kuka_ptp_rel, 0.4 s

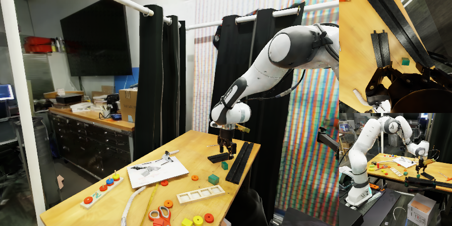R joints -34 34 2 -108 -2 142 -93, 537 -330 69, -1 0 -100, -89 46 0, 78. Camera 118 473 539, 72 -65 -24, -68 -73 -3

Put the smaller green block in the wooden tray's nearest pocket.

PTP_REL {A1 0.86, A2 0.29, A3 -0.09, A4 -0.61, A5 0.34, A6 0.63, A7 2.13}
GRIP(77.8)
